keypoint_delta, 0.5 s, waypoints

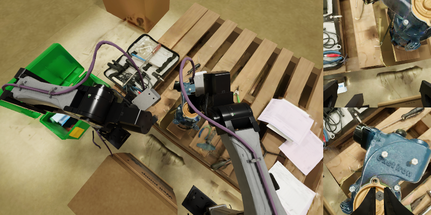R 129 510 217, -13 83 55, 97 0 23, 8. L -55 504 163, 41 83 38, 67 1 -75, 89. Camera 768, 0 95 32, 100 0 0

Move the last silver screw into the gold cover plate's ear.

R489512511511500502495500497 L496505502502500503493496507
